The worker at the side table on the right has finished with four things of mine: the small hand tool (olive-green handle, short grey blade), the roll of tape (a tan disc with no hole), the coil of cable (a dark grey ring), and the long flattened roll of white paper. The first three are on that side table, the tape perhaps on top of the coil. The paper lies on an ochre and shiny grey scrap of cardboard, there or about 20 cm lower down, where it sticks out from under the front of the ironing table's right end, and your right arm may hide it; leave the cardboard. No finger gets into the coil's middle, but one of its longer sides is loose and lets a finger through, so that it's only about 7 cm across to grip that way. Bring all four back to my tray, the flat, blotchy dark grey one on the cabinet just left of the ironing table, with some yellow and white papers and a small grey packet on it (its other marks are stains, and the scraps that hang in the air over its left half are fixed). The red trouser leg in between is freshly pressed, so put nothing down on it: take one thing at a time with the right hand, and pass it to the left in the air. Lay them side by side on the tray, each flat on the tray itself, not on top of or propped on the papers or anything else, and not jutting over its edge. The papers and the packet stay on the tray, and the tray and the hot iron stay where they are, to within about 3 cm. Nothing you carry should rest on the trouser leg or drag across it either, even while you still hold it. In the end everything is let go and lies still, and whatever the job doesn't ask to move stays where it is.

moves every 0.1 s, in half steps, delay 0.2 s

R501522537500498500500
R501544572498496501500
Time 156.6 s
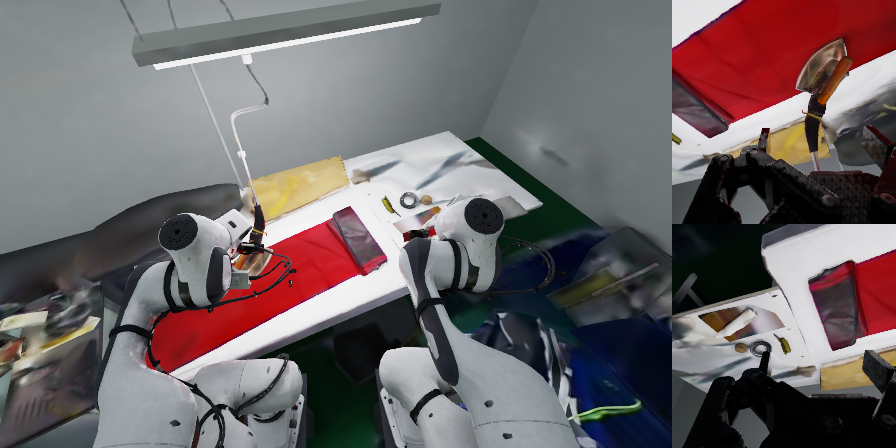C551 R562669370499587549400503493088e553625221 L426672362497589545400497498088e443626214

R502568611497494502500
R502570623498494501500
R501568626498494501500
R502570623498494501500
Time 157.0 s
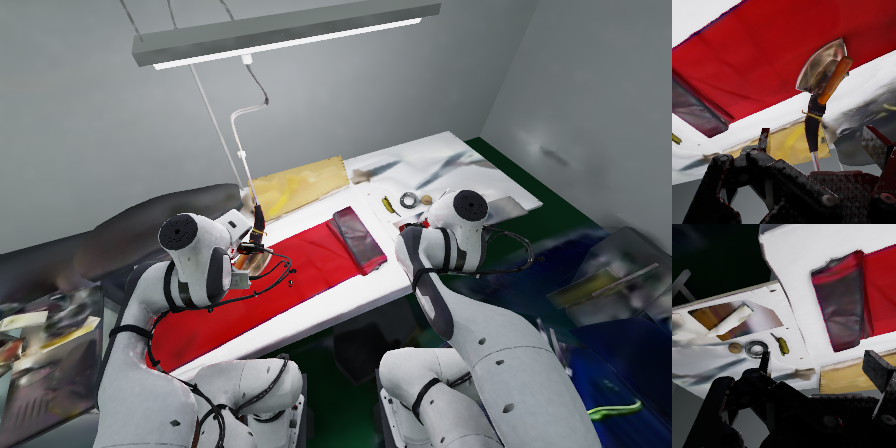C551 R563679386497588547401502490088e555613237 L426672362497589545400497498088e443626214

R503568625498494501500
R503568622498492501500
R502570623498492501500
R504568623498494501500
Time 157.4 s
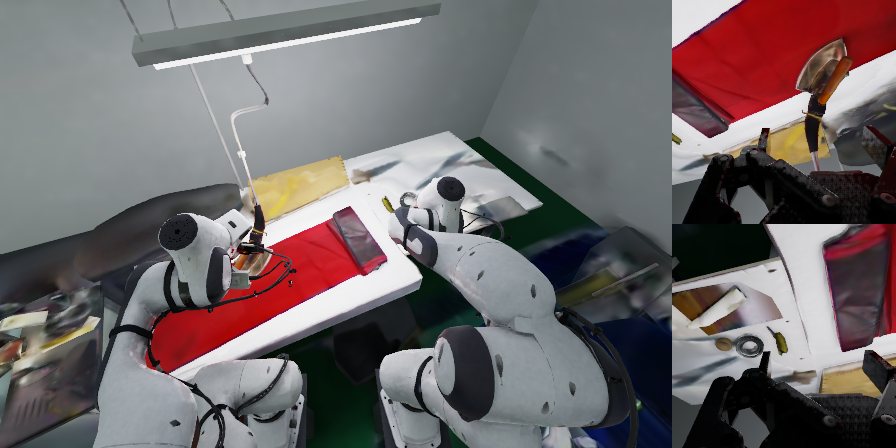C551 R563695412495589546401502485088e557601272 L426672362497589545400497498088e443626214

R503570625498494501500
R500568624498494501500
R503568625498494501500
R503570625498494501500
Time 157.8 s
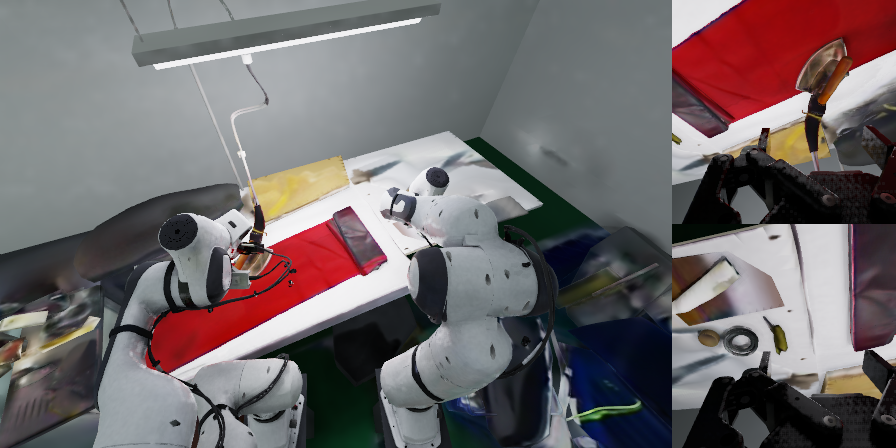C551 R563710437493590544402502481088e554604305 L426672362497589545400497498088e443626214

R502572623497492502500
R503570625498492504500
R503568625499494503500
R503570625498494501500
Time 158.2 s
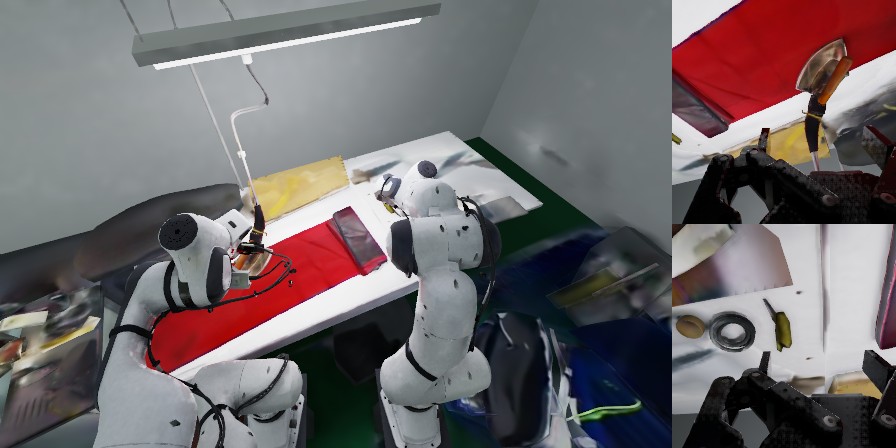C551 R563726462491590542403501476088e551618332 L426672362497589545400497498088e443626214

R500578619498494501500
R500582617498494501500
R505594581
R502602550498498501500
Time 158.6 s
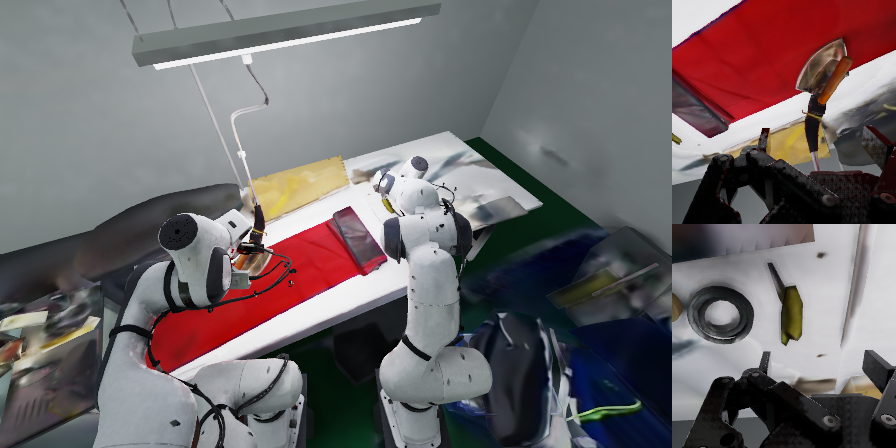C551 R563742486488591541404500472088e552641351 L426672362497589545400497498088e443626214

R500582519
R501556509
R501520502
hold
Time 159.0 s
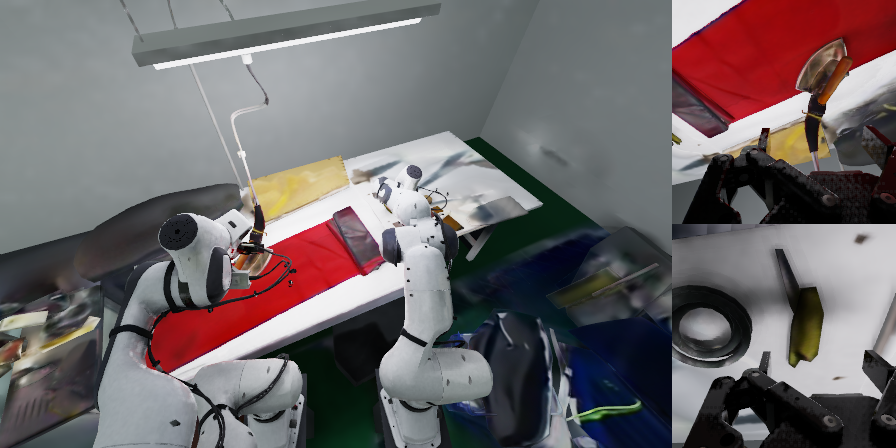C551 R564761495488591540405500470088e555662360 L426672362497589545400497498088e443626214

hold
hold
hold
hold
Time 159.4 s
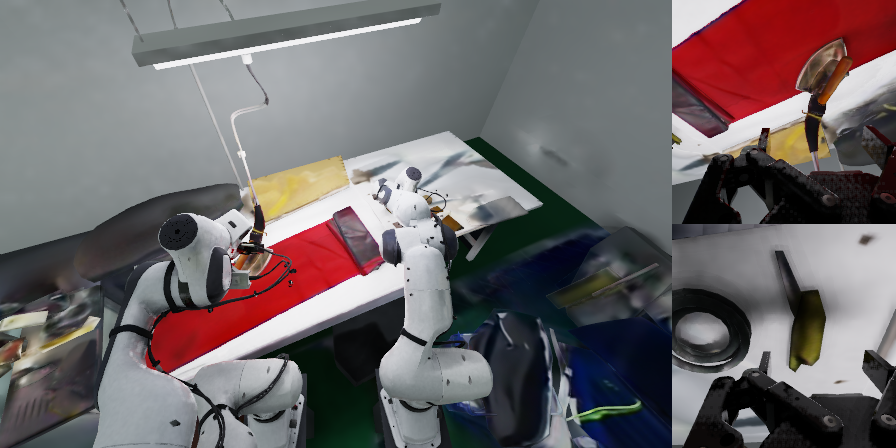C551 R564763495487591540405500470088e555664360 L426672362497589545400497498088e443626214

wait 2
R504522502500500500478
R506544506500498500478
R504552507500498500480
R501540506503500501489
R498514504
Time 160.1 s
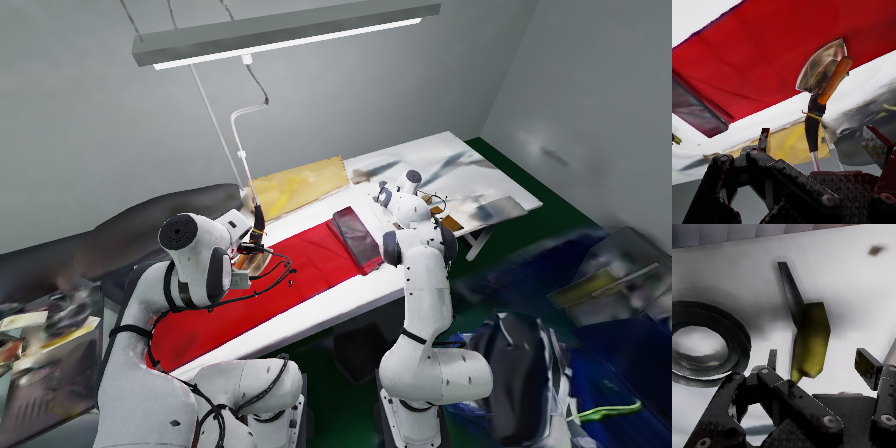C551 R565769495487591539405499470072e556667361 L426672362497589545400497498088e443626214

R499504503
R501502502500500500460
R501502502500500500460
R499502503500500500460
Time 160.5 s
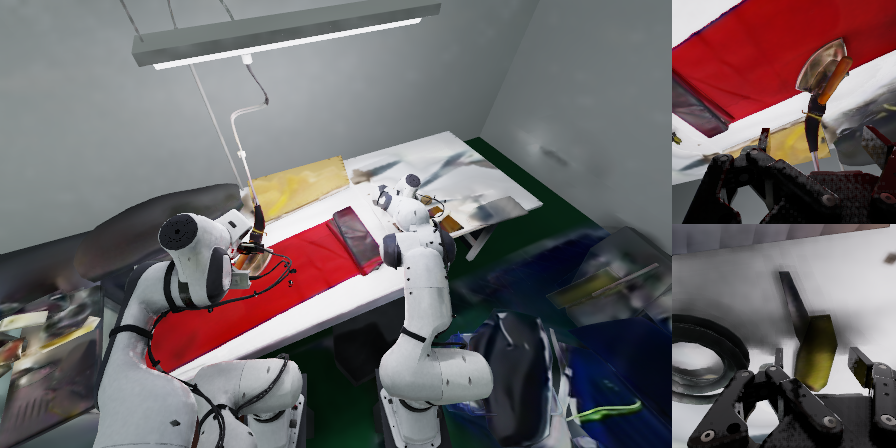C551 R565772496487591540405500470064e556672362 L426672362497589545400497498088e443626214

R499500503500500500460
R501500502500500500460
R500500500500500500463
R500500500500500500464
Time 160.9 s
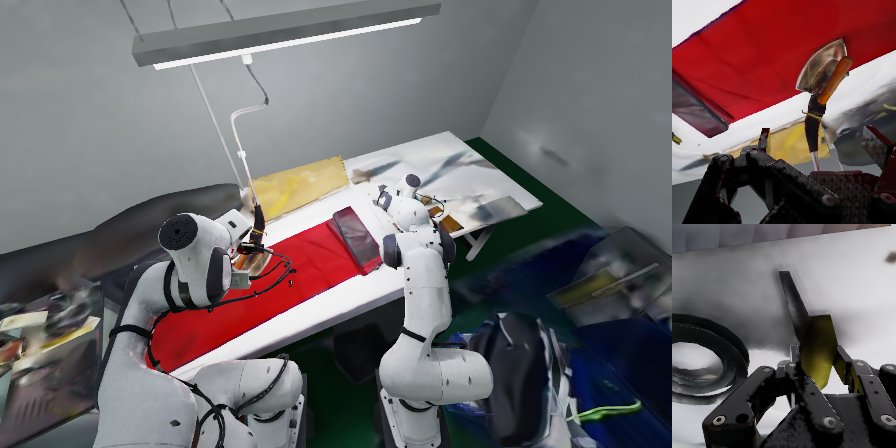C551 R564773496487591540405499470037e557672362 L426672362497589545400497498088e443626214

R500500500500500500464
hold
R500468500 L500502507498508501500
R500436500 L498502513496516500500
R494390494 L497502523493522500500
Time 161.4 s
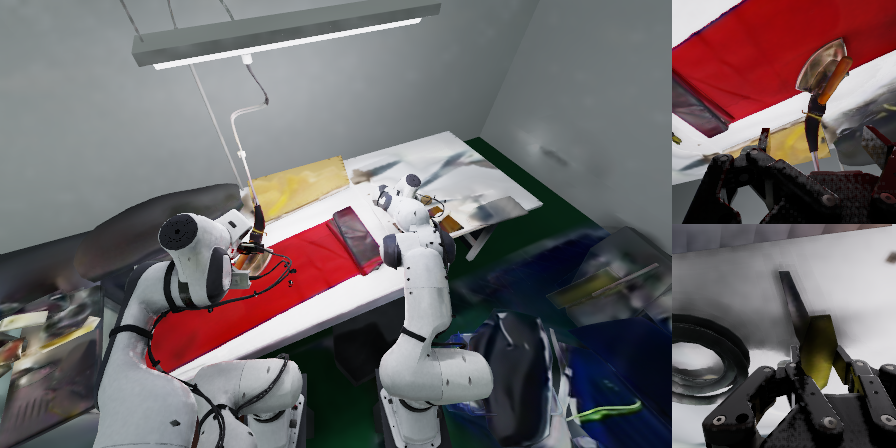C551 R565772496487591540405500470037e557670361 L426672362497589545400497499088e442626214

R493370488497498499490 L497502525493524500500
R463380466495488496490 L496502528493528500500
R439400446494480494490 L495502526493530500500
R409434426494472494490 L496502528493530500500
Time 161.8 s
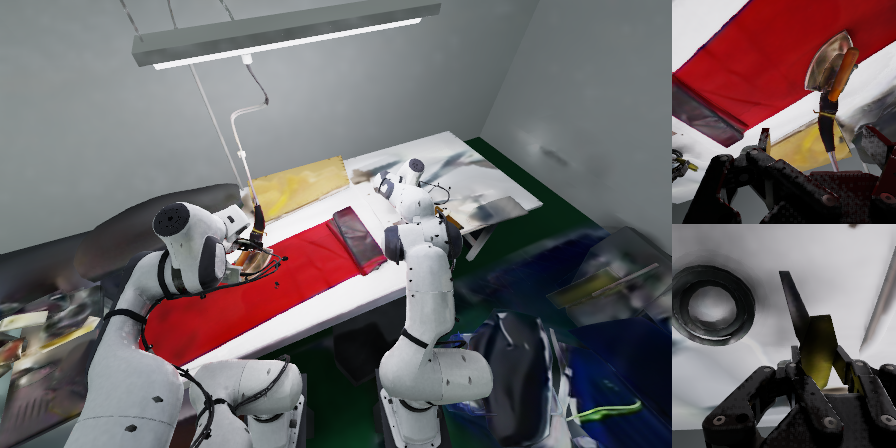C551 R563749495486591539406500467037e555656358 L425673366503591541401497515088e436620220

R401452417494468494490 L498502527496530500500
R399464414493468497490 L496502528495530499500
R400462416495466496490 L496502528496530498500
R399460414495466496490 L497502530496530498500
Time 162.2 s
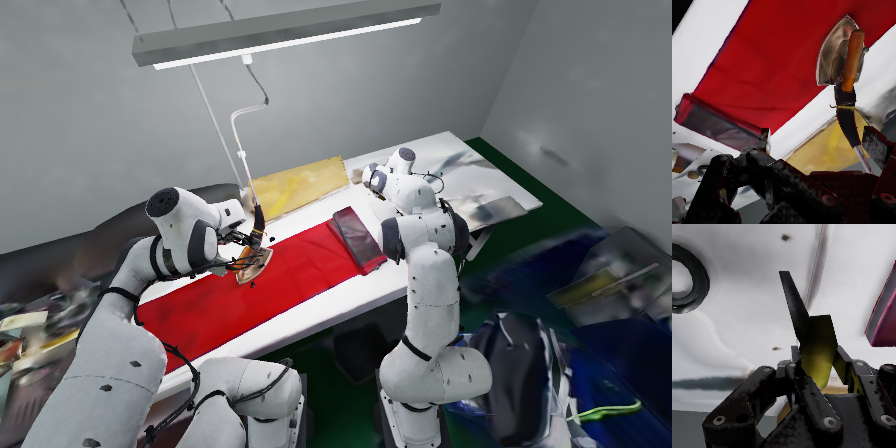C551 R544735481482593532415501448037e550636348 L424674372511593536407497537088e429615229

R397460415496466498490 L498504527496530498500
R398460417497466499490 L497502525497530495500
R401460417497466499490 L496500528497530495500
R400460416497466499490 L497502530500530496500
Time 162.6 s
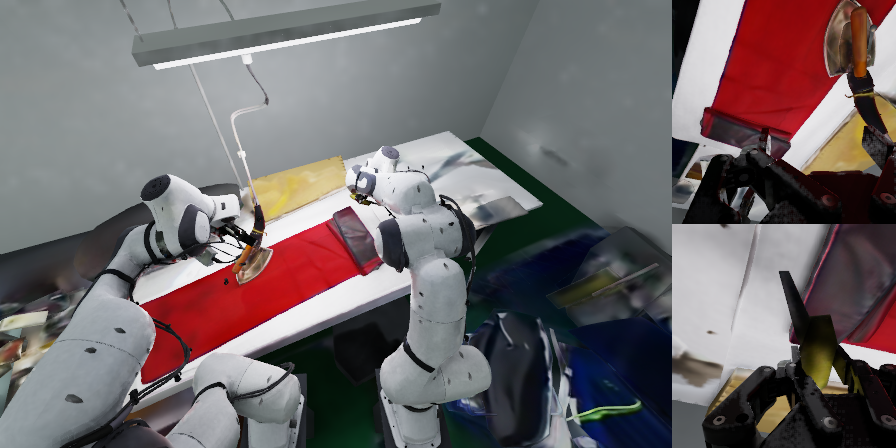C551 R521726464477594523431501428037e546623338 L424674377520593530418499557088e423611238

R397460415497466499490 L497502530500530496500
R398460417498466501490 L496504528500530496500
R399460418498466501490 L496502528500530496500
R399460418498464504490 L497502530501530495500
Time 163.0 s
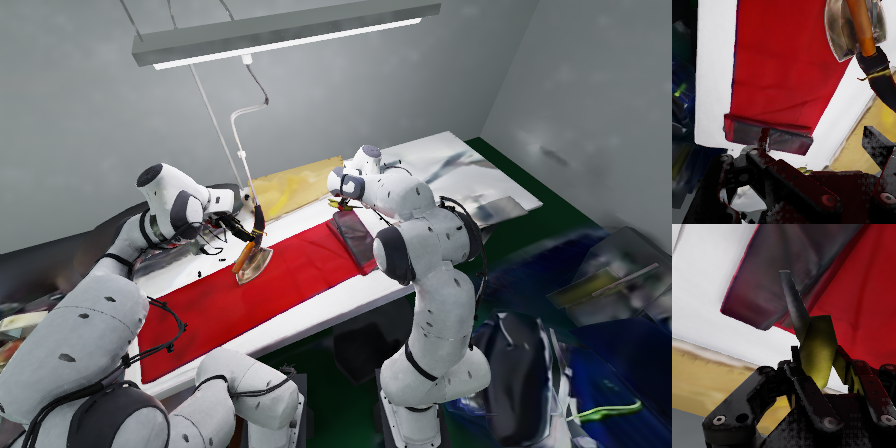C551 R499717446472595515452499412037e543615328 L423675383529593524433501574088e418608248

R399460418498464504490 L496502528502530492500
R400460420500466504490 L494502529502530492500
R398460419501466506490 L496502528503530493500
R396460416500466507490 L499502529503528493500
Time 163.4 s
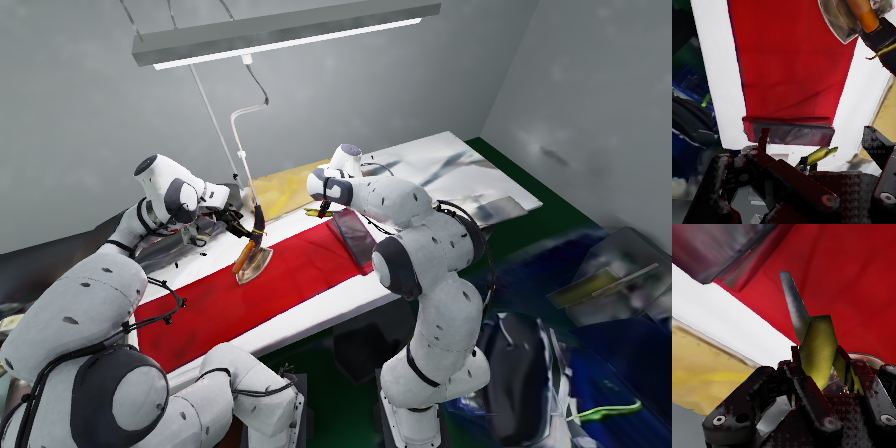C551 R477709429467594505477498403037e541611320 L422676389537591518451502587088e415606258

R399460418500466507490 L497502525505526492500
R405460424501468506490 L495502522505522492500
R409462426502470508490 L497500518503518493500
R427470441501476506490 L499500517501516495500
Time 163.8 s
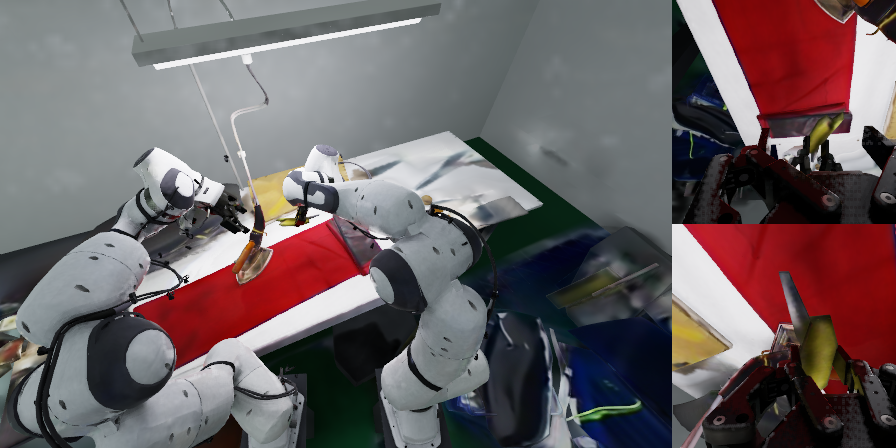C551 R455700412462593497503498400037e538608314 L422676394545588513470501595088e414605268

R439476453501480506490 L499500517502514496500
R470488478500490504490 L499500510501508497500
R491498494
R507504503
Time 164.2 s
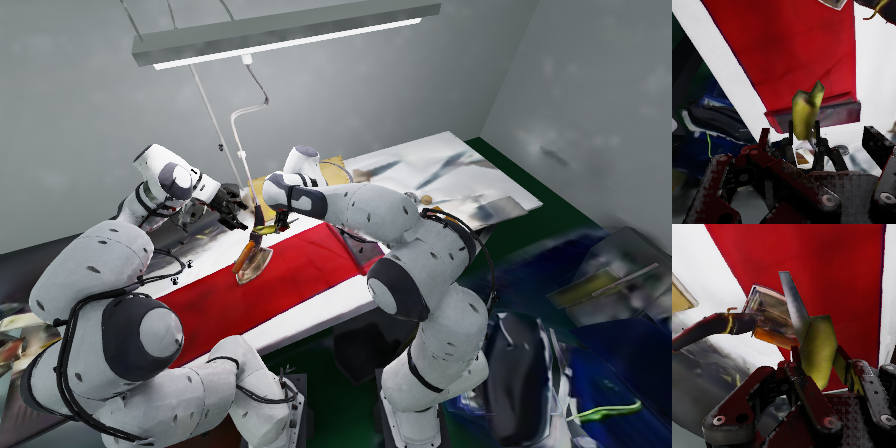C551 R440694400459591492519500402037e536607312 L421676397549587510480500598088e414605274

R499500498
R498498497
hold
hold
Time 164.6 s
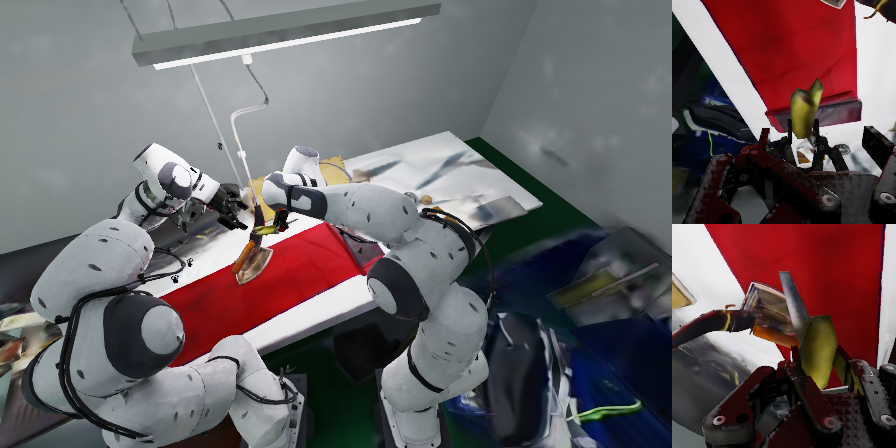C551 R440694400459591491519499402037e536607312 L421676397549587509481500598088e414605274

hold
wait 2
L512520500500500500481
L523538503500500500481
L534556505503498501484
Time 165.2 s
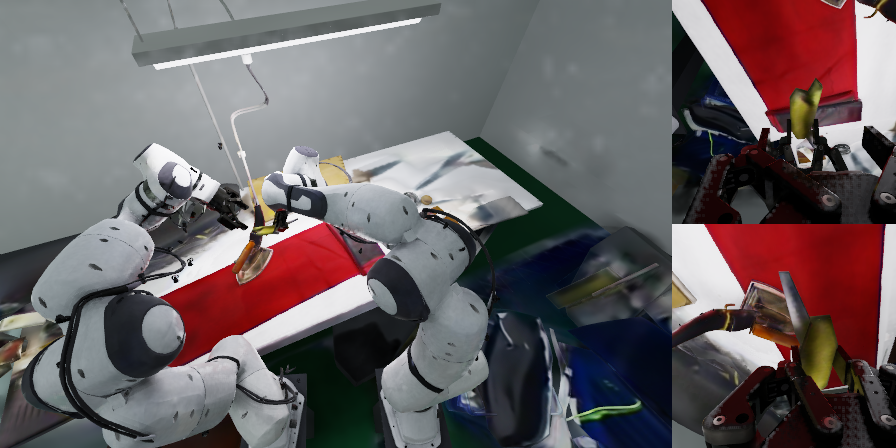C551 R440694400459591491520499402037e536607312 L422677397549587509481501598086e415605275

L535558507503498501494
L531552505
L525544506
L520534506
